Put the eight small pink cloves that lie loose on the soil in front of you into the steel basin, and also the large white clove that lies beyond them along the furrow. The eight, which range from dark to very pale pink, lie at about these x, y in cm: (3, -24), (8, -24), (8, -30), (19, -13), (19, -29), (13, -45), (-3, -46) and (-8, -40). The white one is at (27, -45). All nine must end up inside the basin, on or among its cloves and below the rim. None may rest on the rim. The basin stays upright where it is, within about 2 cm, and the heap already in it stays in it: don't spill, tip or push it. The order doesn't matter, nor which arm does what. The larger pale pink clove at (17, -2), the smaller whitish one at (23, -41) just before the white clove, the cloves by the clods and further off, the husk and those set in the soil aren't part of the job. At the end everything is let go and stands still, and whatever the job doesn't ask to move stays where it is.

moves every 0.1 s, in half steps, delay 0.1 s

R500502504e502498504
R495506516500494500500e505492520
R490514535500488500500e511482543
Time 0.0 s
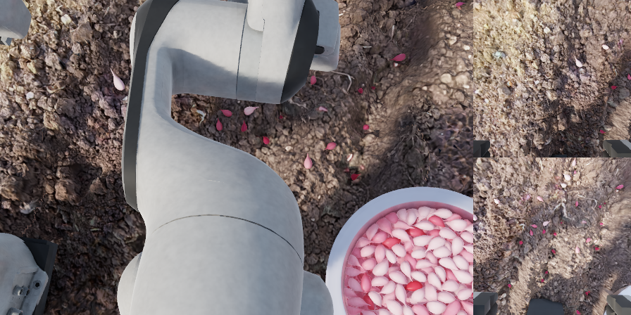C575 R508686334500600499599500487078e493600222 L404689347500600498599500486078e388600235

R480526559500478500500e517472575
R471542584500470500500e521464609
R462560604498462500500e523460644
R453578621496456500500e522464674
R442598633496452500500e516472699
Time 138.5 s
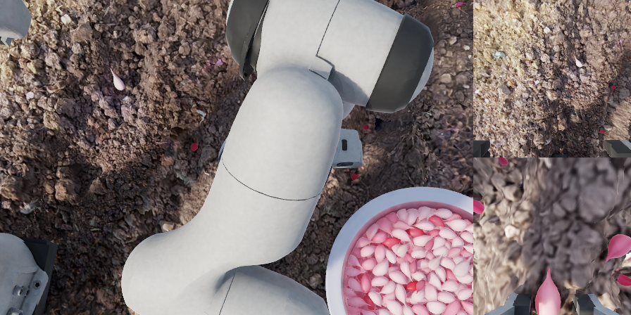C575 R539787324510600500600490500022e524636319 L404689347500600498599500486078e388600235

R490508507500498502494
R490508507500498502494
R490502503500498504494
R488502501500498504495
R488502501500498504495
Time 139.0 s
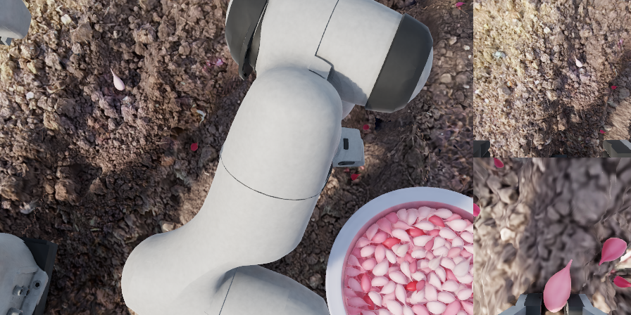C575 R539787324510599500599490499016e524636319 L404689347500600498599500486078e388600235

R490484499500498504507
R490468499
R501434490
R511402481
R533364458
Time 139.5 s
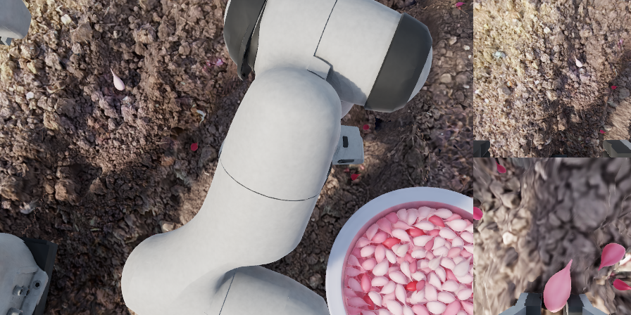C575 R539786325510599501599490500016e523634318 L404689347500600498599500486078e388600235

R548336439
R538362438496498504500
R538356428498498506500
R535352422498496506500
R541342414497496516500
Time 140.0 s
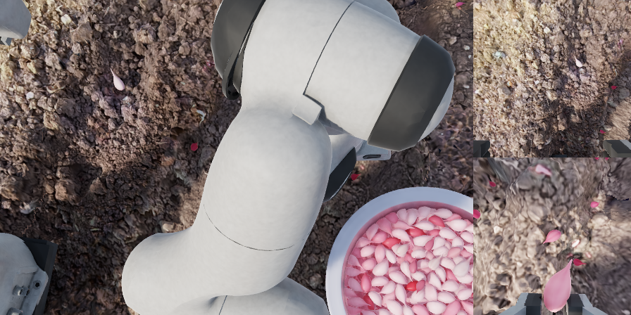C575 R549764321512599500599488499016e520614299 L404689347500600498599500486078e388600235

R524374427499496516500
R520368429503496524500
R521390421503506520500
R532406410503516514500
R538420404504524508500
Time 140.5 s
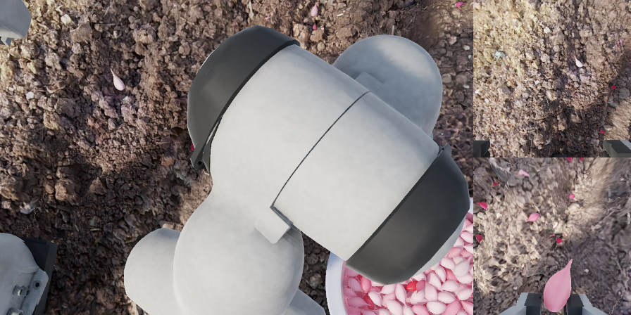C575 R559745312503600499600497495016e515599275 L404689347500600498599500486078e388600235

R523442417502520506500
R523464415502522506500
R525478413500526504500
R534488406500530504500
R525492415500524504500
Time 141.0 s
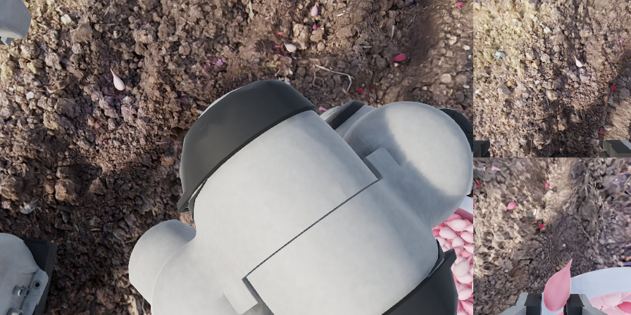C575 R569739300502600500598498479016e513596263 L404689347500600498599500486078e388600235

R527492413500526504500
R531492412500526504500
R540494406500530504500
R533494420500524504500
R531500418500526506500
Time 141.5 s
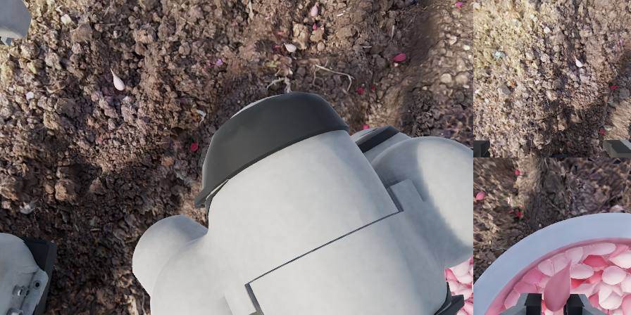C575 R577738287503600500592498461016e515596260 L404689347500600498599500486078e388600235

R531506414500526506500
R536512406500530506500
R529512418500522506500
R527524417500522506500
R525538419500524506500
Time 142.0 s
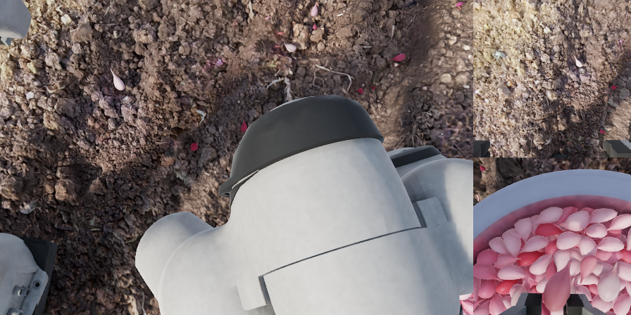C575 R585739275502600500584498445016e519597261 L404689347500600498599500486078e388600235

R527550413500528506500
R523546425498522504500
R518542439498512502500
R511536455
R502526470500500502514
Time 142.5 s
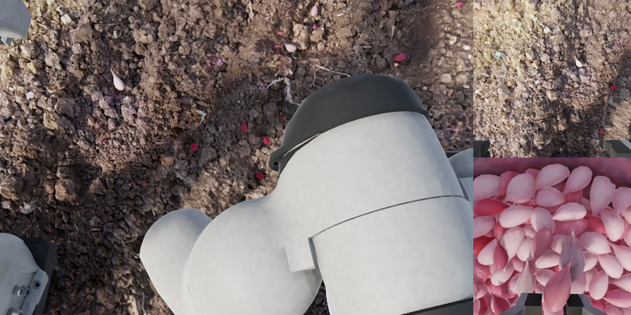C575 R590746264501600500575499434016e527601266 L404689347500600498599500486078e388600235

R497518478500498502514
R493506482502498500510
R491498483
R489482489
R484468493
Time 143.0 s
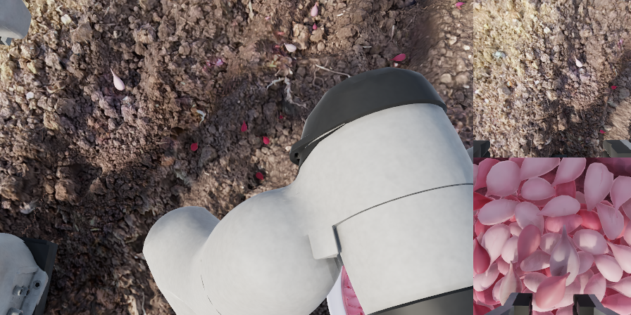C575 R591748263500600499575499434029e530602267 L404689347500600498599500486078e388600235

R471452516
R453436541
R434430562506500504500
R420426571508500504500
R414426571508502504500
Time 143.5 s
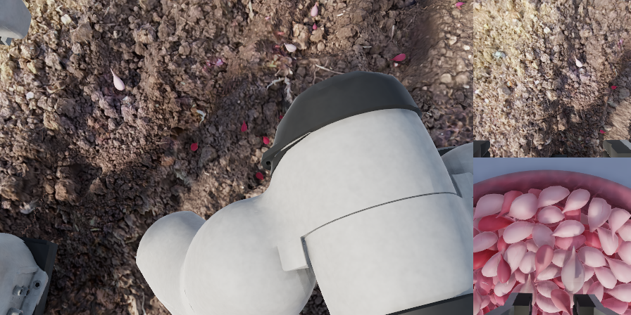C575 R590740272502600496576496435029e523599263 L404689347500600498599500486078e388600235

R414426567508502504500
R423436549508502504500
R432446538508502504500
R445464515506500504500
R456480497504500504500
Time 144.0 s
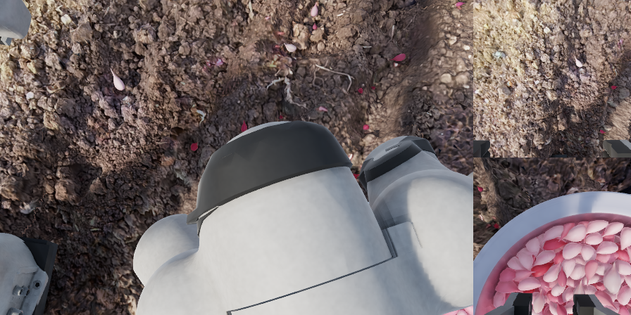C575 R582730285502600499576498435029e512595254 L404689347500600498599500486078e388600235

R465490488
R467494484
R469494484
R469494484
R475494484
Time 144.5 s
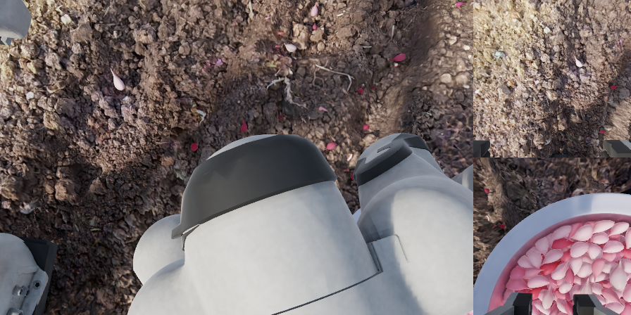C575 R580730285501600499576498435029e509595252 L404689347500600498599500486078e388600235

R485492489
R492492494
R498494498
hold
hold
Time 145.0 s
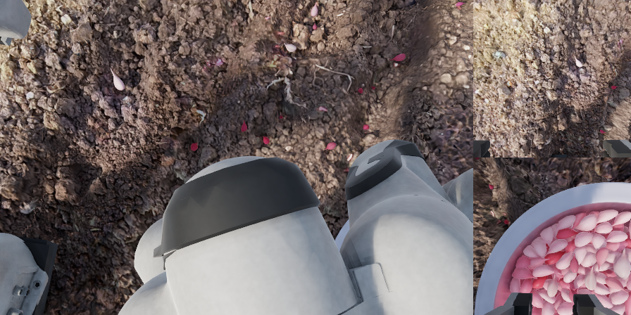C575 R578729283500600500575500434029e506594248 L404689347500600498599500486078e388600235

R504504500
R504504500
R504504498
R504504498
R504504498
R504504498
R504504498
R504504500
R504502500
R506500500
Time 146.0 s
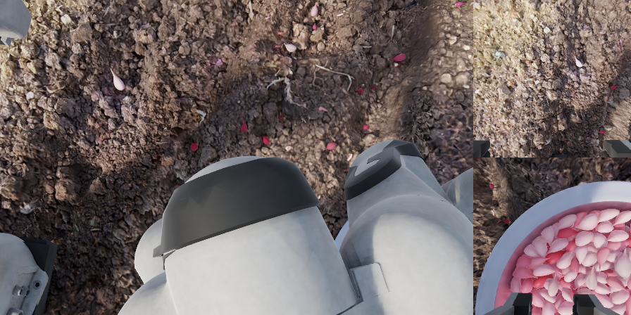C575 R577729283500600500576500434029e506594248 L404689347500600498599500486078e388600235

R506500502
R504500502
hold
hold
hold
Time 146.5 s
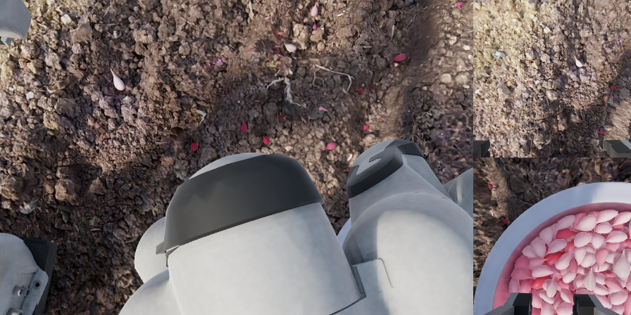C575 R578729283500600499576500435029e507594250 L404689347500600498599500486078e388600235

hold
R502502508e504500506
R502510530498504498500e517502525
R500524562496508496500e533504556
R494542600496514494500e551510589
R478566637494520494500e567520622
R458588660496522494500e575534647
R436608670498526498500e576548661
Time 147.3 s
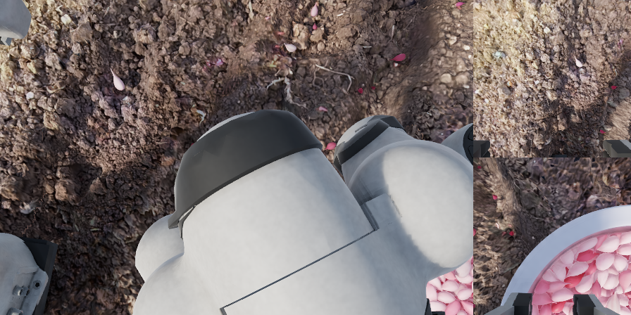C575 R575735301504600497572495431029e512597262 L404689347500600498599500486078e388600235

R414618669502526500500e568560664
R396620660504526504500e557568658
R391612638504526506500e544570641
R403594608506524506500e531562614
R434568572504520504500e521548579
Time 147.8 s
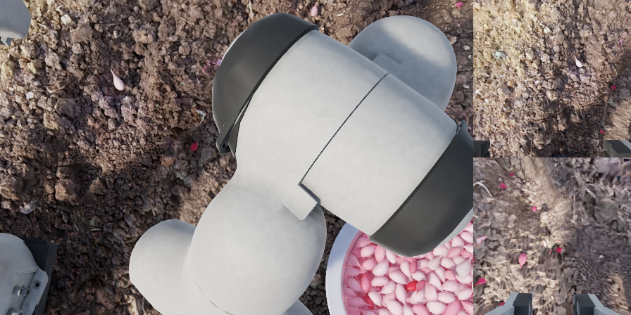C575 R554754329500600498564499423029e521605285 L404689347500600498599500486078e388600235

R468540540504514500500e513530545
R495516518502512498500
R508502506502508498500
R510496505502506498500
R508496502502506498500
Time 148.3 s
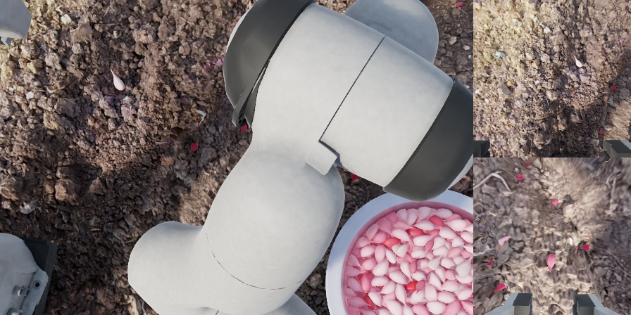C575 R549759334499600499561500421029e523610293 L404689347500600498599500486078e388600235

R506496500502506498500
R504496500
R502498500
hold
hold
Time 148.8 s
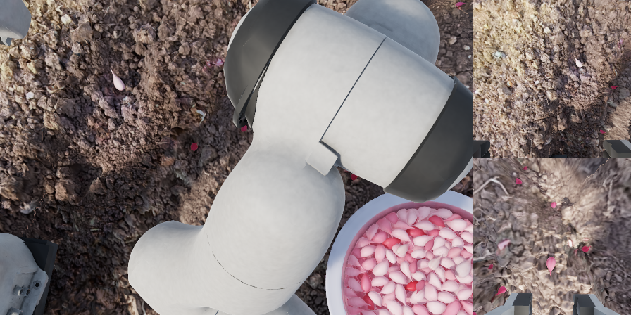C575 R550759334499600500559500419029e524610293 L404689347500600498599500486078e388600235

hold
hold
R502528498510494507500
R504558500519490515500
R504560498519490515500
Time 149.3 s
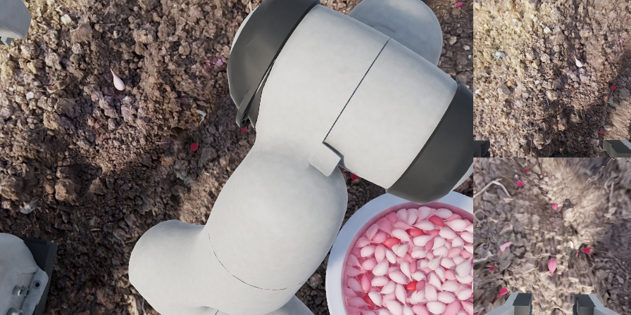C575 R550760335498600504560504420029e528612292 L404689347500600498599500486078e388600235

R508582492521488519500
R508592498525486522500
R504582506523486521500
R501582512523488521500
R499576518523488519500
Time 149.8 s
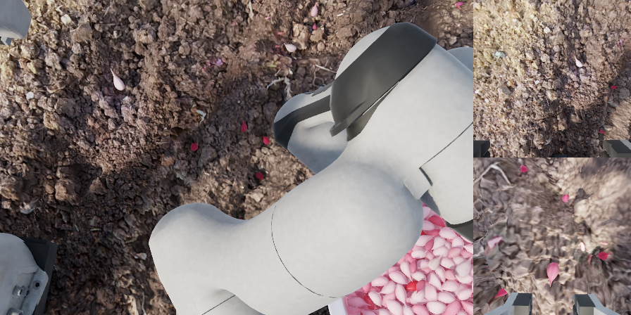C575 R551773332486598515563521425029e549623287 L404689347500600498599500486078e388600235

R495570524521488517500
R493562524519490513500
R495546522515492511500
R495536520510494507500
R497528518506496502500
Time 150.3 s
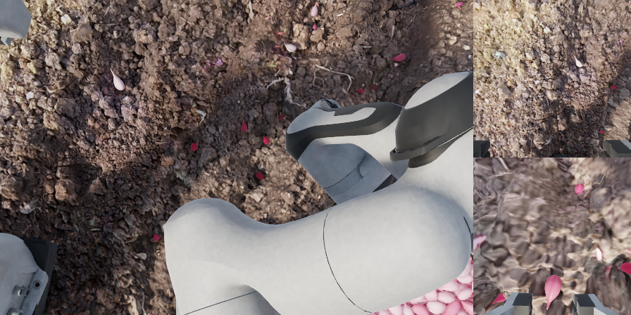C575 R550782333477595523563533430029e562635281 L404689347500600498599500486078e388600235

R497522516504496500500
R497520514
R497520512
R497522510
R498522508
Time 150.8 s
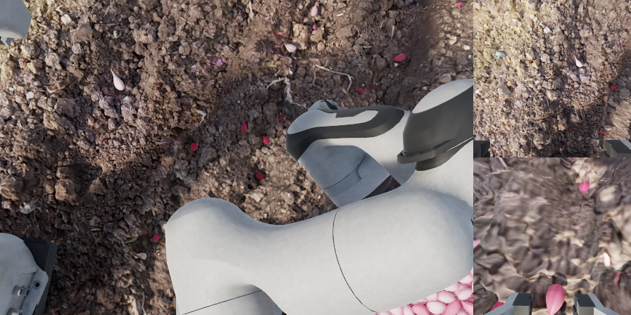C575 R550784334477594525563534430029e564639281 L404689347500600498599500486078e388600235

R498524504
R498524502
R498524498
R498522498
R500518498
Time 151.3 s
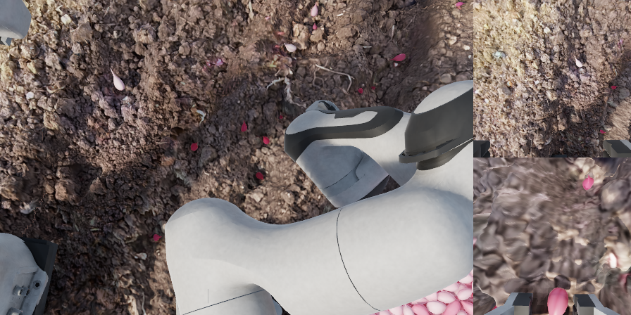C575 R549786335476594526563535430029e565641282 L404689347500600498599500486078e388600235

R502514500500494498500
R504514500500494498500
R504512500
R504512500
R502512500
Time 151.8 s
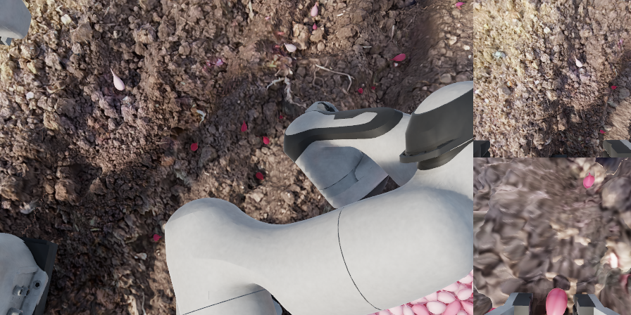C575 R549787334476594526564535431029e565642282 L404689347500600498599500486078e388600235

R500508500
R500506500
hold
hold
hold
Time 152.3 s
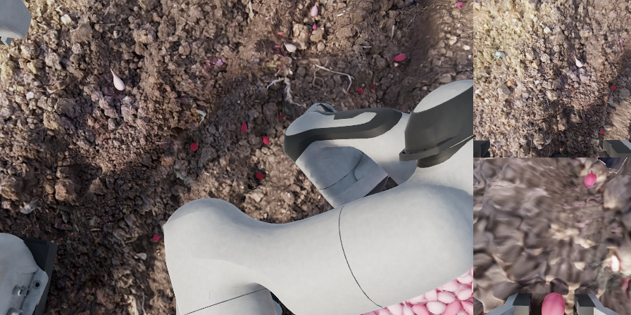C575 R549788334476594525565535432029e565643283 L404689347500600498599500486078e388600235

R502498500498502500495
R502498500498502500495
R502500498498502500494
R504500494498502500494
R504500494498502500495
R504502494498502500494
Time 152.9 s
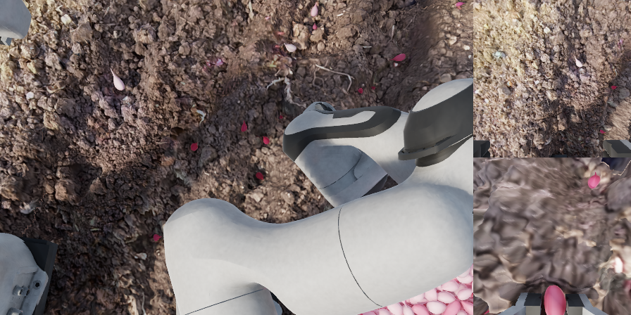C575 R549788335476594525565534433015e565643283 L404689347500600498599500486078e388600235

R498498498498502502495
R498498498498502502495
R500498498498502502507
R498482500490502493500
R498466504485502487500
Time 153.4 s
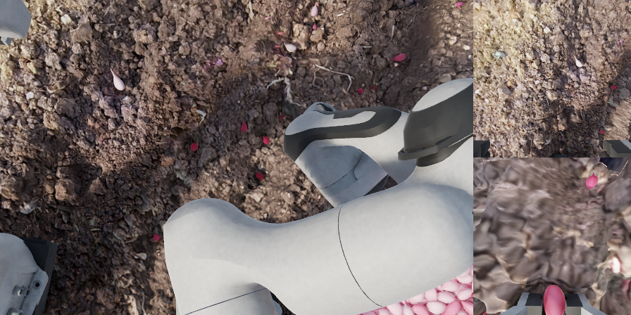C575 R549788335477594525566534433015e563642285 L404689347500600498599500486078e388600235

R497430510473502476500
R497396514464504468500
R502352496462504464500
R506320474460504466500
R500348466473504476500
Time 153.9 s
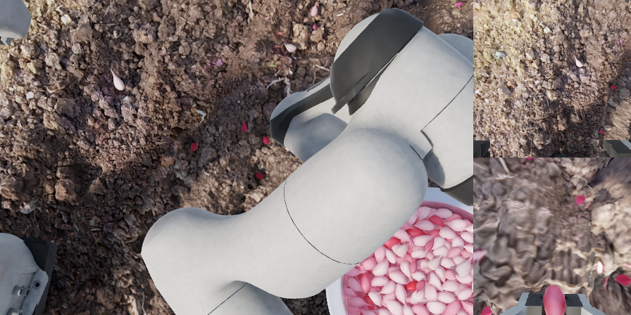C575 R552777338495600507571509430015e543627297 L404689347500600498599500486078e388600235

R506348440483522489500
R509354418492536500500
R520352395494548504500
R511386413496538504500
R507380410498540504500
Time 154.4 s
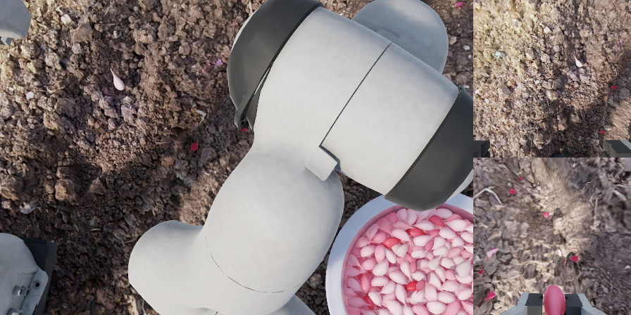C575 R558753330502600501559500419015e522607288 L404689347500600498599500486078e388600235

R501404410498538506500
R506420400498536506500
R510432394498536506500
R503450412498528504500
R503466410498526504500
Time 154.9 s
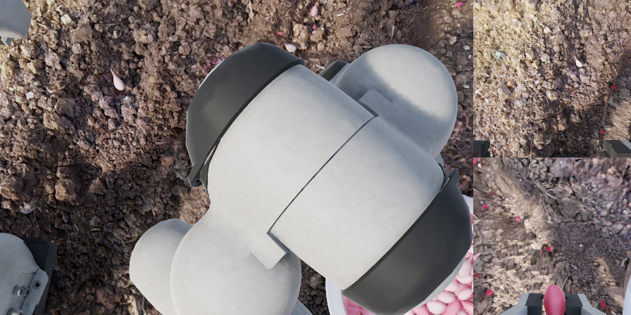C575 R564740316502600501542500409015e515598272 L404689347500600498599500486078e388600235

R504480406498528504500
R506488396498530504500
R503492410498526504500
R503492410498526504500
R503490410498526504500
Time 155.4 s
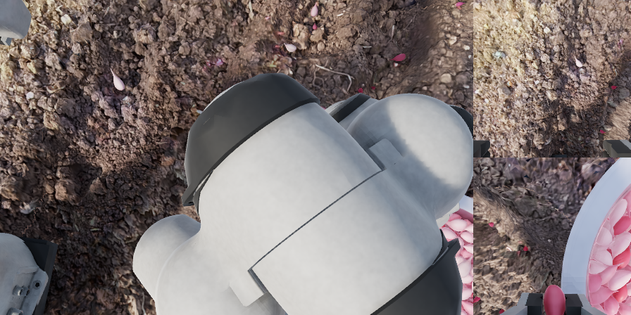C575 R569739302501600500527500404014e514596264 L404689347500600498599500486078e388600235

R506492402500530504500
R501490416500526504500
R499492414500526502500
R497492412500526502500
R500492404500528502500
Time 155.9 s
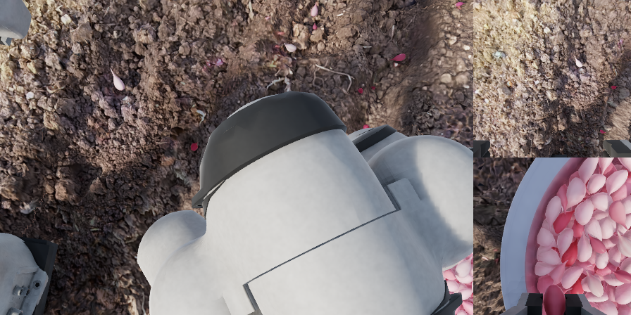C575 R574739286501600500512499401014e514596260 L404689347500600498599500486078e388600235

R495492420502524502500
R495496420502526502500
R493500417502526502500
R495504410502528502500
R493504423502522502500
